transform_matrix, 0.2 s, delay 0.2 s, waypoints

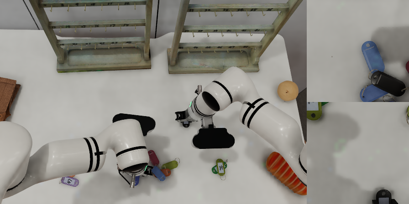R 419 -140 22, 13 7 -99, -3 100 7, 21. L 265 12 14, 0 0 -100, -15 -99 1, 37. Camera 151 3 866, 36 -5 -93, -2 -100 4
right matrix: -0.991 -0.031 0.134 0.419 -0.022 0.997 0.069 -0.140 -0.136 0.065 -0.989 0.022; gripper: 0.021
left matrix: 0.989 -0.151 -0.004 0.265 -0.151 -0.989 -0.005 0.012 -0.003 0.005 -1.000 0.014; gripper: 0.037

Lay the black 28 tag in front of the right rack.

right matrix: -0.991 -0.029 0.131 0.417 -0.020 0.997 0.069 -0.140 -0.133 0.066 -0.989 0.017; gripper: 0.030
left matrix: 0.991 -0.135 0.001 0.265 -0.135 -0.991 -0.003 0.012 0.002 0.003 -1.000 0.012; gripper: 0.023
